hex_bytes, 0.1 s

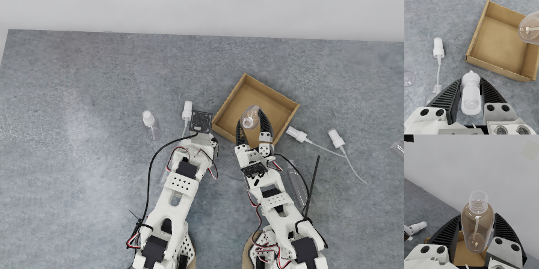R 95 684 241, -30 -8 95, 88 -41 24, 37. L 17 743 215, 23 77 59, 97 -11 -22, 21. Camera 848, 0 96 29, 100 -1 0

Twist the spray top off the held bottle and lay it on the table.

8077E67D88297DF848FFF79C7DB8BC8167C1872FFF
